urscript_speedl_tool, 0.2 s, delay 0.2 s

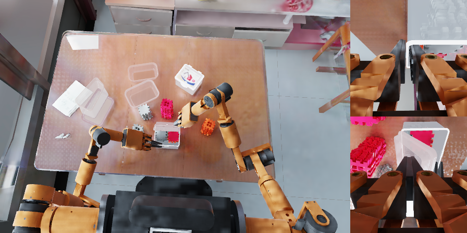R 14 1187 337, -34 94 1, -5 -1 -100, 0. L -73 1290 260, 74 67 -4, 5 0 100, 5. Camera 1376, 1 95 30, 100 -1 0

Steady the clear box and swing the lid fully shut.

speedl(in_tool([0.005, 0.040, 0.024, 0.00, 0.00, 0.00]), a=5) # right
rq_move(255) # right
speedl(in_tool([-0.001, 0.001, -0.133, 0.43, 0.03, 0.36]), a=5) # left
rq_move(208) # left
